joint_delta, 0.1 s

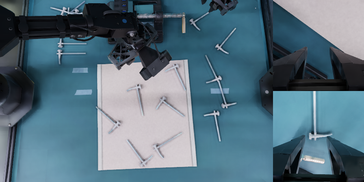R joints -46 11 16 -1 62 102, 279 -205 88, 1 0 -100, -85 -53 -1, 30. L joints 15 23 1 -1 64 64, 116 35 68, 1 -1 -100, -65 76 -1, 30. Camera -159 4 784, 22 3 -97, 0 -100 -3

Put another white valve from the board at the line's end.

R500500500500500500501 L455620281505570576501
